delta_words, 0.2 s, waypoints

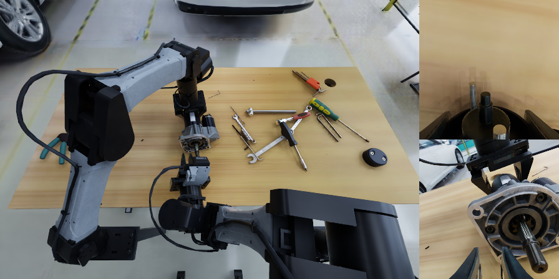R -66 474 170, -18 15 97, 94 32 12, 19. L -66 519 356, -1 100 0, 98 1 18, 59. Camera 547, 1 90 44, 100 -1 0

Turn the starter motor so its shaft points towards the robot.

R right 4 down 8 near 2 tipright 2 close 1 L up 2 away 3 tipaway 1 ccw 1 close 41
